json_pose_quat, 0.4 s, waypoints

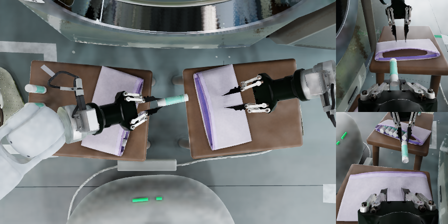R 459 -197 288, -17 68 -71, 97 25 0, 30. L 454 -24 284, 18 -79 -58, -98 -20 -3, 18. Camera 452 -2 956, -3 -6 -100, 0 -100 6
{"right": {"position": [0.459, -0.197, 0.288], "rotation": [0.300, -0.567, -0.731, -0.234], "gripper": 0.030}, "left": {"position": [0.454, -0.024, 0.284], "rotation": [0.278, 0.685, -0.567, 0.363], "gripper": 0.018}}

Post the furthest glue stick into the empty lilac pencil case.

{"left": {"position": [0.457, -0.032, 0.277], "rotation": [0.293, 0.694, -0.542, 0.372], "gripper": 0.000}}
